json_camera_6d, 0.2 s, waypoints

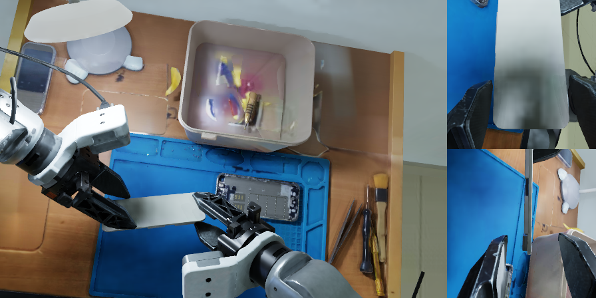R -28 75 593, -67 -39 63, 4 -86 -50, 37. L -116 69 585, 65 56 51, 22 50 -83, 55. Camera 697, 14 -24 -96
{"right": {"position": [-0.028, 0.075, 0.593], "rotation": [-0.738, 0.315, -0.596, 0.037, -0.864, -0.502], "gripper": 0.037}, "left": {"position": [-0.116, 0.069, 0.585], "rotation": [0.723, -0.660, -0.205, 0.225, 0.505, -0.834], "gripper": 0.055}}

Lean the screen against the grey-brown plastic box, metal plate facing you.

{"right": {"position": [-0.029, 0.077, 0.592], "rotation": [-0.734, 0.316, -0.601, 0.041, -0.863, -0.504], "gripper": 0.037}, "left": {"position": [-0.116, 0.069, 0.585], "rotation": [0.722, -0.661, -0.204, 0.225, 0.503, -0.834], "gripper": 0.015}}
